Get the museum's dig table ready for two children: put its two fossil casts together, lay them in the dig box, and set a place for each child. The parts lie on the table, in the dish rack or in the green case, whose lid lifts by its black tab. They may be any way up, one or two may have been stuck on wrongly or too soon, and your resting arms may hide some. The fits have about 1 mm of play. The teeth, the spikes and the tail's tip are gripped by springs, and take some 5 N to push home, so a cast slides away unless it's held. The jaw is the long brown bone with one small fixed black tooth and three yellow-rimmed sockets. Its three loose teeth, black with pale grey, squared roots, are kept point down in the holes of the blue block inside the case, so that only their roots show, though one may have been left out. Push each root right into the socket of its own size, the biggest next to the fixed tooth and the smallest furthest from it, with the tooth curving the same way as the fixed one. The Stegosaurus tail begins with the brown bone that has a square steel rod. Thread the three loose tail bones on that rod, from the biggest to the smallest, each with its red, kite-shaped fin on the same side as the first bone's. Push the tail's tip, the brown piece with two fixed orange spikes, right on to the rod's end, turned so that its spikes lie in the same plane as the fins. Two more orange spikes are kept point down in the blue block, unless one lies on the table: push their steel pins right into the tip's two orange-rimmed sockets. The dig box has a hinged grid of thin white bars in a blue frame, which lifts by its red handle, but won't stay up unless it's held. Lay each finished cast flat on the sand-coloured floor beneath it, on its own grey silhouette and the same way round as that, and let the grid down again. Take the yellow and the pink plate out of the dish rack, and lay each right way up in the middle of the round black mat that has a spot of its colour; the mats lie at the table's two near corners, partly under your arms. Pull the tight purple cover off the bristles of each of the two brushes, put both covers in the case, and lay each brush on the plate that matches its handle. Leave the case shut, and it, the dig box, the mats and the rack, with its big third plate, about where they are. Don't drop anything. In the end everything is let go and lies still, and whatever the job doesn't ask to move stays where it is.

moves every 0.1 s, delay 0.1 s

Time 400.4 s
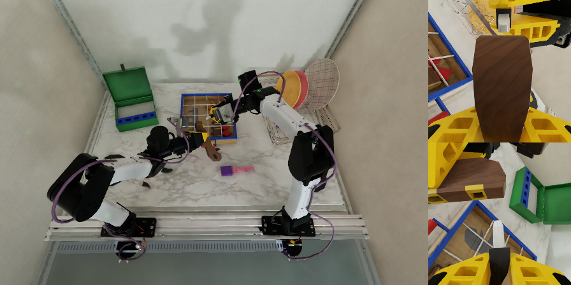C559 R499660378416553504461433563013 L495669361586513549543430444021

R501495496 L500503501
R501495496 L500503501
R497493491502500502490 L500502500
R494492486504501503490 L500502500
R492495486505502503490 L500502500
R488496490507503503490
R489497497507502502490
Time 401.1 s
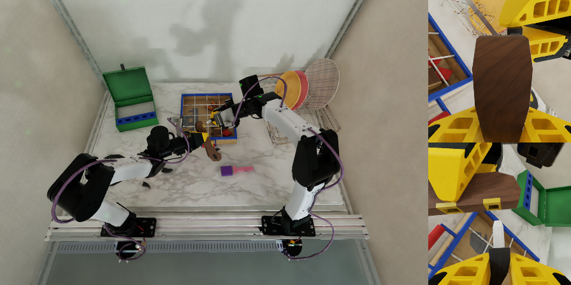C559 R499661373415552504462432562013 L495669361586514549544430444021

R493498504507502501490
R496495508506503501490
R498496507504503500490
R499503507500503499490
R500508507498503499490
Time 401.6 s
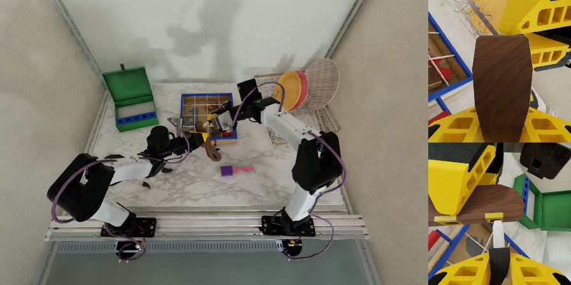C559 R497661372414550506463429559013 L495669361586514549544430444021

R500508507498503499490
R500507507498503499490
R500507507499502499490
R500507506
R499507506
R499507506
R500507506
R500507506
R499507506
R499507506
R500507506
R500507507
R499507506
R498507504499503497490
R498506503498505496490 L500501500
R499508504498507494490
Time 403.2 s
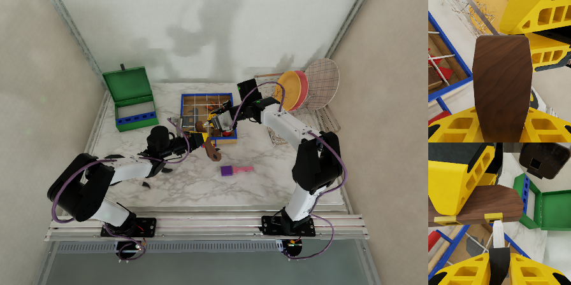C559 R497662372414551506463429560013 L495669361586514549544430444021

R498509505499507493490
R498508504500505494490
R499506503501503496490
R500504503501503497490
R500504503500503497490
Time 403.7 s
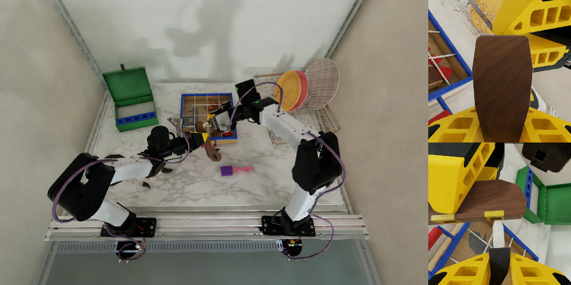C559 R497663372416554509462431561013 L495670361586514549544430444021

R500502502500502498490
R501501502500501499490
R501500502
hold
hold
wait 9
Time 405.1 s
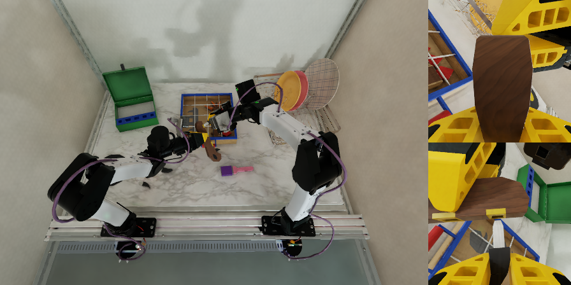C559 R497664373417555510462431562013 L495670361586514549544430444021

hold
hold
hold
hold
hold
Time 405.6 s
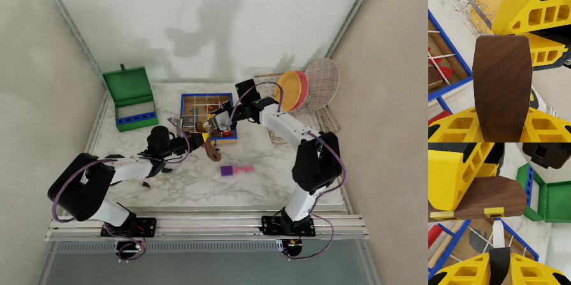C559 R497663373417555510462431562013 L495670361586514549544430444021

R496501496500499500490
R492502492499497500490
R490502490499497500490
R488502488499496500490
R491502490499497500490
R493501492
R494501493
R495501494
